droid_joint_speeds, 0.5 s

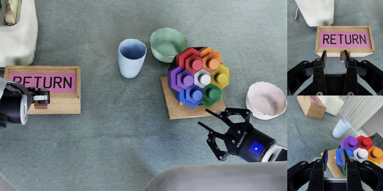R joints 0 -31 35 -99 101 -7 1, 368 -119 111, 74 60 -30, 65 -51 57, 33. L joints -96 46 -148 -106 45 29 24, 438 313 144, 66 -2 -75, -3 -100 1, 41. Camera -24 178 845, 53 -17 -83, -11 -99 13

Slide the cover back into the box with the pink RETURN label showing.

[0.00, 0.00, 0.00, 0.00, 0.00, 0.00, 0.00, 0.63, -0.01, 0.05, -0.05, 0.06, -0.07, -0.09, -0.04, 0.53]
